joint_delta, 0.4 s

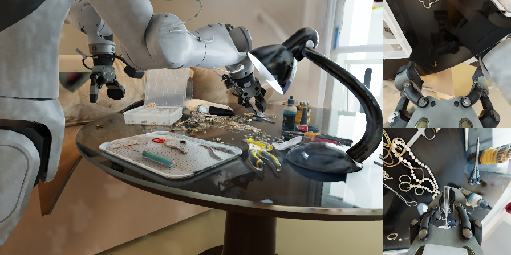R joints -42 -93 76 -59 -116 -38 59, 626 -144 65, 54 -1 -84, 72 -51 47, 14. L joints 5 -41 18 -132 13 32 -66, 218 134 94, 0 -7 -100, -80 -60 4, 120. Camera -97 -686 198, 62 76 -21, 78 -63 1

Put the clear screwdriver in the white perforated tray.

R379524505299587414604486 L500500500500500500500501
